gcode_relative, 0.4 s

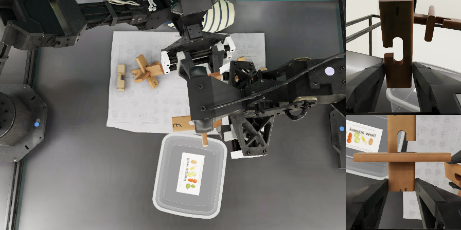R -24 -56 245, -4 37 -93, 99 12 1, 27. L 53 -40 197, -94 -31 11, -30 95 10, 27. Camera -141 14 790, 22 3 -98, 3 -100 -2

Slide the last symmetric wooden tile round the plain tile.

T1 G91 G1 X0.0 Y0.0 Z0.0 A0.0 B0.0 C0.0 S0.0
T2 G91 G1 X-5.9 Y-1.7 Z1.0 A-3.9 B3.0 C-2.8 S0.0
